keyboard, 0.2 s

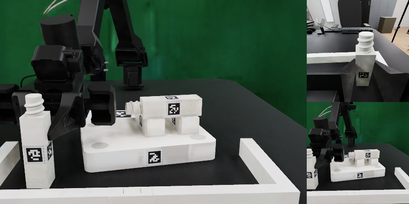R -150 159 422, 0 27 -96, -100 0 0, 26. Camera 230, 0 26 96, 100 -1 0

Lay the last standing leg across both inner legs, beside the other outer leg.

> r8 w1 x7
